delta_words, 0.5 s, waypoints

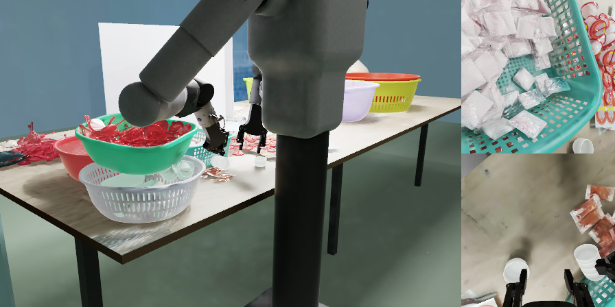R 61 316 1268, -18 97 -16, -97 -20 -15, 51. L -29 327 1249, 28 82 50, 73 -51 44, 0. Camera 384, 0 26 97, 100 0 0

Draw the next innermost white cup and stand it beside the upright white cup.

R left 32 up 2 near 31 tipaway 26 ccw 18 tipleft 2 open 1 L right 0
